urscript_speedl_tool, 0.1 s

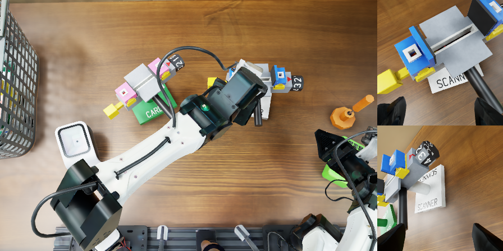R 329 761 206, -30 48 82, 68 71 -17, 62. L 110 728 310, 33 76 56, 86 2 -52, 61. Camera 906, -1 95 30, 100 1 0

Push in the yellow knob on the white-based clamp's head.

speedl(in_tool([0.000, 0.000, 0.000, 0.00, 0.00, 0.00]), a=5) # right
rq_move(97) # right
speedl(in_tool([-0.006, -0.143, 0.000, -0.43, 0.04, 0.52]), a=5) # left
rq_move(101) # left
